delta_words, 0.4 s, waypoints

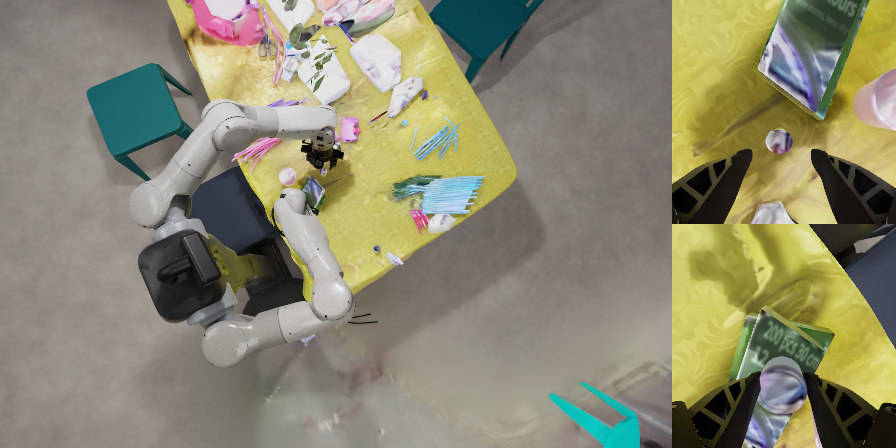R -115 1335 203, 2 99 12, -98 0 19, 36. L -37 1345 364, -5 97 -25, -98 -1 18, 51. Camera 1429, 1 99 11, 100 -1 0

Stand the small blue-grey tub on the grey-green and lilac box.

R down 16 tipaway 0 close 10 L right 0 tipaway 0 close 1
